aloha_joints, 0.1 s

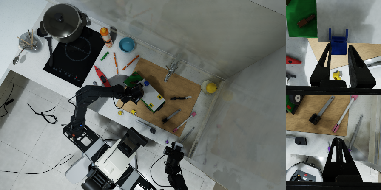R joints 51 59 -40 -1 -35 2, 296 -201 200, 67 24 -70, 34 -94 0, 0. L joints -38 91 -83 36 29 -19, 378 181 148, 38 -2 -92, -10 -100 -2, 24. Camera 237 8 1458, 12 10 -99, 65 -76 1
[-0.660, 1.583, -1.450, 0.624, 0.498, -0.339, 0.26, 0.885, 1.030, -0.690, -0.021, -0.610, 0.032, 0.00]

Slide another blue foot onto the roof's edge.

[-0.658, 1.583, -1.451, 0.624, 0.495, -0.337, 0.00, 0.885, 1.030, -0.690, -0.021, -0.610, 0.032, 0.00]
